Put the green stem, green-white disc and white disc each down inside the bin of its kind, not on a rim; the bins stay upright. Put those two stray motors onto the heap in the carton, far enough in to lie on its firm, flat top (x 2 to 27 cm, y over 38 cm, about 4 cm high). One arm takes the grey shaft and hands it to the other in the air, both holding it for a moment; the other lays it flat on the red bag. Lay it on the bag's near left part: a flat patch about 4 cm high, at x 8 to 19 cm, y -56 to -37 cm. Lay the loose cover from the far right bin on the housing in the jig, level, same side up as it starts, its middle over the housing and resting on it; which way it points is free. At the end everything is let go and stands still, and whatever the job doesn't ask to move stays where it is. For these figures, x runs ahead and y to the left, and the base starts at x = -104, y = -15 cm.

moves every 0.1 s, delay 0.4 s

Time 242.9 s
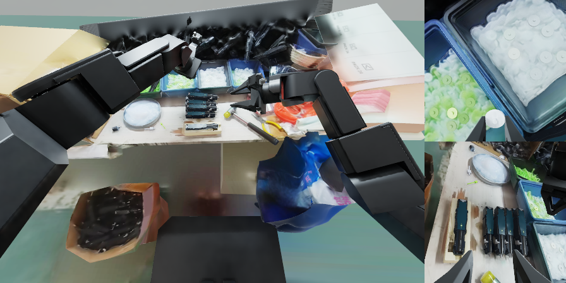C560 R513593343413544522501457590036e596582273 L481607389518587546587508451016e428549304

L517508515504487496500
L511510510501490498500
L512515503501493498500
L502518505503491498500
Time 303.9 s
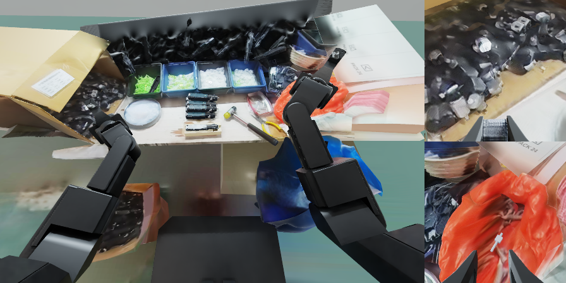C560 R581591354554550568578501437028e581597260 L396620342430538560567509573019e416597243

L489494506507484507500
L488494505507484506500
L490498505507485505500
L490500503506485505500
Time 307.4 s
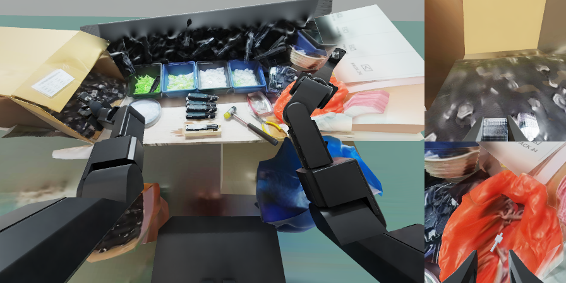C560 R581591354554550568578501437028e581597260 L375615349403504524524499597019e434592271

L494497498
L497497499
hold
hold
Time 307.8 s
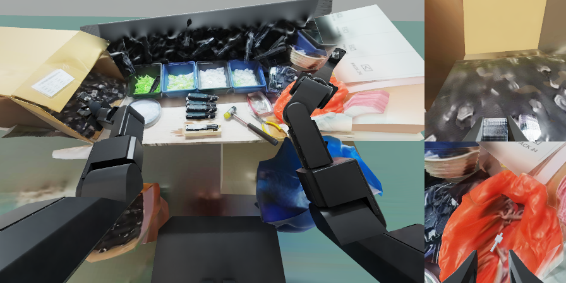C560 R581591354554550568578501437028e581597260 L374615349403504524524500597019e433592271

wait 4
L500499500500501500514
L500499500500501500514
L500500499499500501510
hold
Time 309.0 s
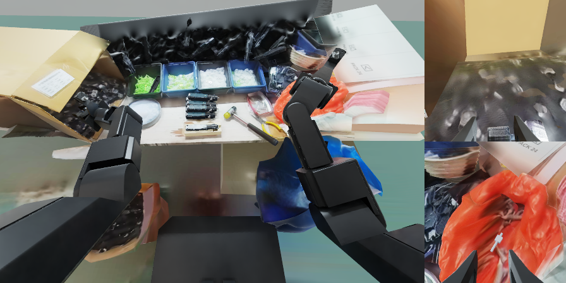C560 R581591354554550568578501437028e581597260 L372614349403504524524500597032e433592271

L526497496
L536501493
L544505492
L541501493
L530497495
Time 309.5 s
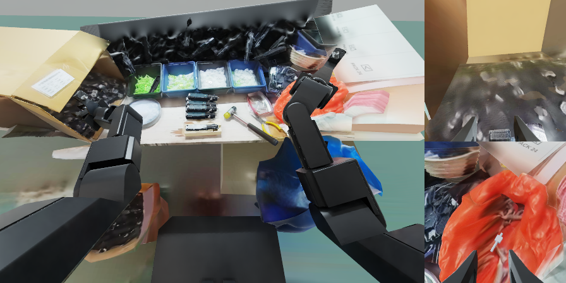C560 R581591354554550568578501437028e581597260 L373612348403503522522500598032e433592270

L523494497
L521494497
L520495497
L519497497
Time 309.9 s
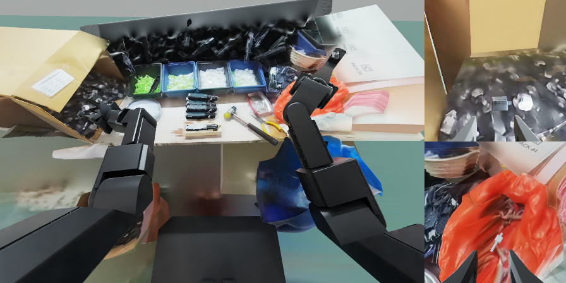C560 R581591354554550568578501437028e581597260 L386613345403503523523500597032e440596267

L516498497
L514498498
L514498498e514503495
L514498498e515504495
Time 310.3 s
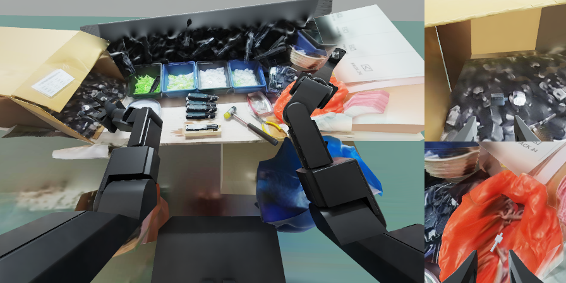C560 R581591354554550568578501437028e581597260 L391610344403503523523500597032e442597266

L515504495501500496500
L509502495
L505501496
L505502498
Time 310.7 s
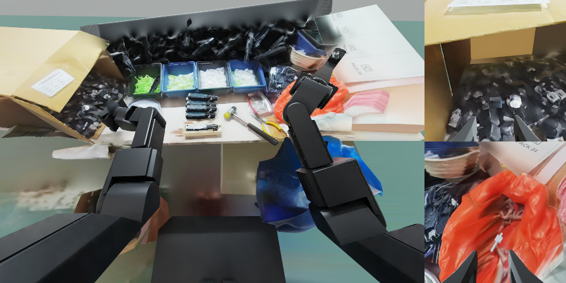C560 R581591354554550568578501437028e581597260 L395607344403501524524500597032e444598265

L505502497
L505503497
L504502498
L502502498
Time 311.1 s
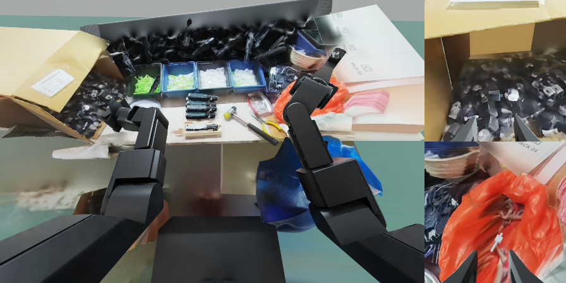C560 R581591354554550568578501437028e581597260 L397607344403503524524499597032e446598264

hold
hold
hold
hold
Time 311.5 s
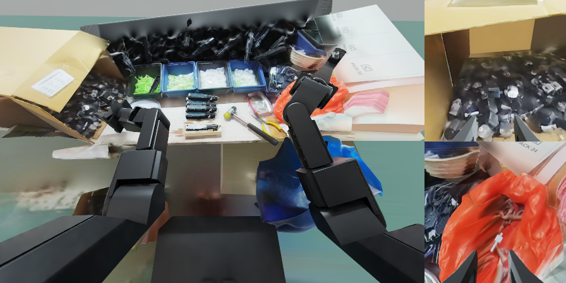C560 R581591354554550568578501437028e581597260 L398608343403504525525499597032e447599264

hold
hold
hold
hold
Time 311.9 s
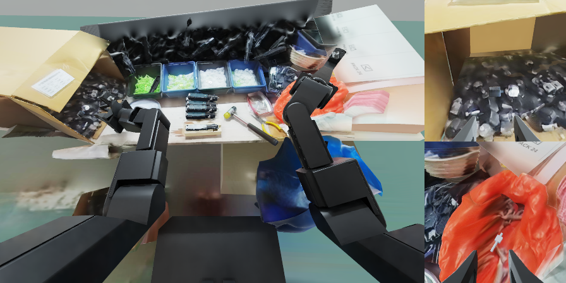C560 R581591354554550568578501437028e581597260 L398608343403504524524499597032e447599264

hold
hold
hold
hold
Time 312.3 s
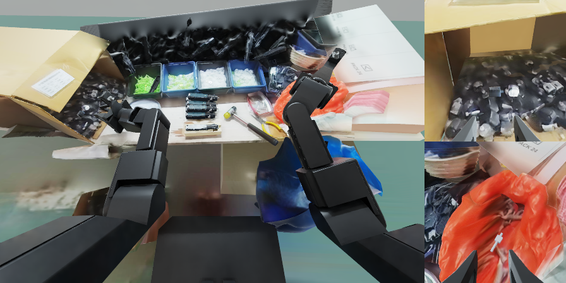C560 R581591354554550568578501437028e581597260 L398608343403504524524499597032e447599264

hold
hold
hold
hold
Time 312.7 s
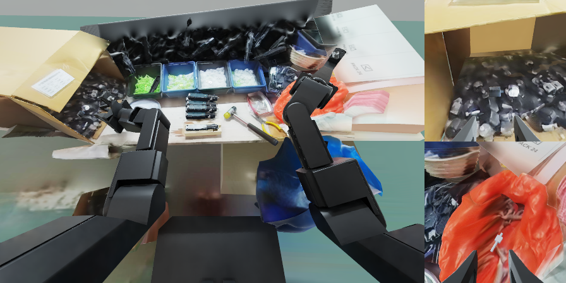C560 R581591354554550568578501437028e581597260 L398608343403504524524499597032e447599264

done
